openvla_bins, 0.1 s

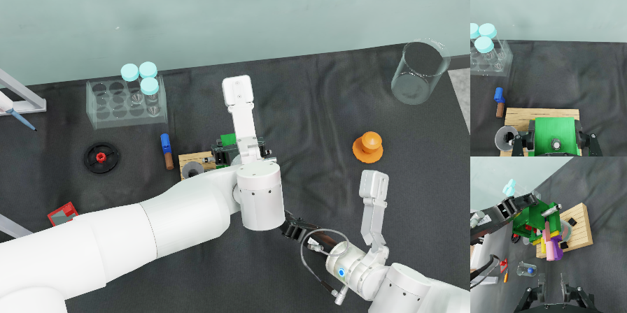R 82 104 1006, -58 -38 72, 71 20 68, 21. L 2 -23 1045, -13 -31 94, 98 -16 9, 51. Camera 1083, 0 -44 -90

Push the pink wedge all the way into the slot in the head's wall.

128 128 128 128 128 128 84 129 130 127 129 129 130 37
